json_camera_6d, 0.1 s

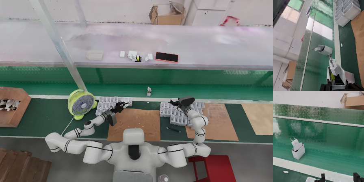R 314 75 1145, -22 -32 92, 96 -23 15, 62. L -108 113 1169, 63 -40 67, 9 89 45, 30. Camera 1146, 1 -56 -83
{"right": {"position": [0.314, 0.075, 1.145], "rotation": [-0.160, -0.919, -0.361, 0.962, -0.228, 0.154], "gripper": 0.062}, "left": {"position": [-0.108, 0.113, 1.169], "rotation": [0.772, 0.227, -0.594, 0.085, 0.888, 0.451], "gripper": 0.030}}

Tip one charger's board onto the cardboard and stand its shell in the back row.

{"right": {"position": [0.314, 0.075, 1.145], "rotation": [-0.160, -0.919, -0.361, 0.962, -0.227, 0.154], "gripper": 0.062}, "left": {"position": [-0.106, 0.139, 1.162], "rotation": [0.743, 0.372, -0.556, -0.021, 0.844, 0.536], "gripper": 0.000}}
